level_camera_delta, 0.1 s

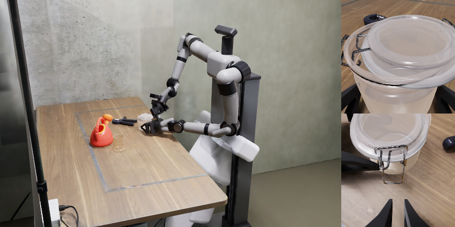R -102 784 2108, -45 68 -59, -80 -1 60, 12. L -137 809 2013, -69 23 69, 71 0 71, 77. Camera 839, 0 34 94, 100 0 0

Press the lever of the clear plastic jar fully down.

R502497493498498499499 L500500500500500500493
